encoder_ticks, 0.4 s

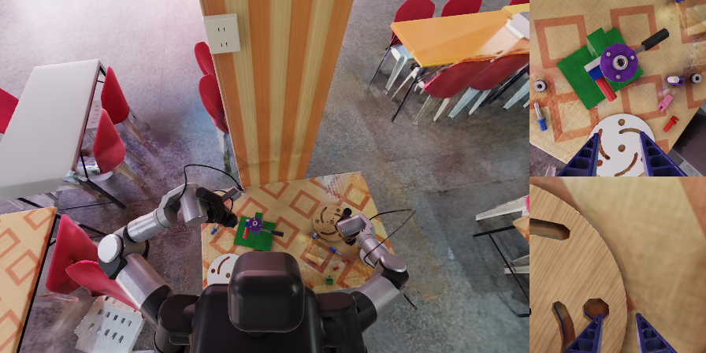R joints -39 -59 53 -69 -61 58 -4, 364 -428 26, 10 -18 -98, -90 -44 -1, 28. L joints -71 69 -36 -120 96 87 63, 348 106 388, 16 -36 -92, -69 -71 16, 35. Camera 37 -32 1314, 48 2 -88, 0 -100 -2
1609,1379,2652,1262,1348,2711,1998,28,1242,2830,1635,686,3139,3033,2768,35

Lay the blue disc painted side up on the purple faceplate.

1606,1405,2656,1312,1348,2691,1974,27,1242,2830,1635,686,3139,3033,2768,36
